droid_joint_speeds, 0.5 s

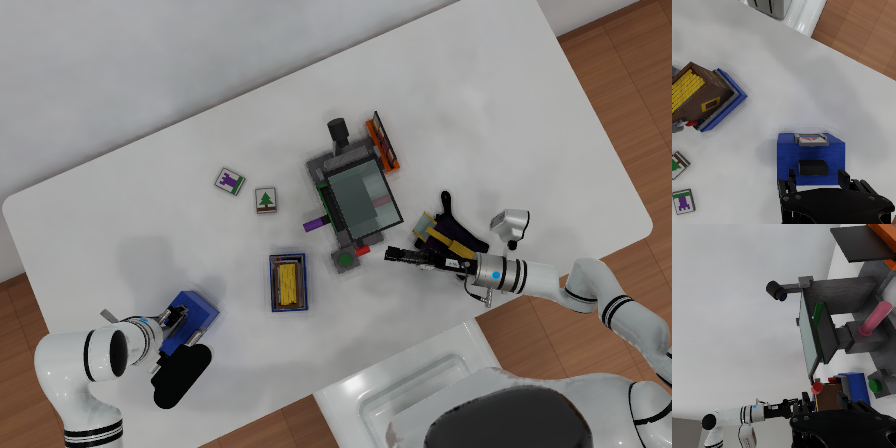R joints -8 113 -122 -52 -27 -64 124, 280 -45 141, 59 81 -2, -3 0 -100, 40. L joints -32 -75 105 80 -63 -92 134, 336 354 139, 3 2 -100, -42 91 0, 57. Camera 275 76 1087, 10 -6 -99, -44 -90 1

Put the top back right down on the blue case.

[-0.09, -0.10, -0.01, -0.12, 0.00, -0.03, 0.04, 0.28, 0.00, 0.00, 0.00, 0.00, 0.00, 0.00, 0.00, 0.06]
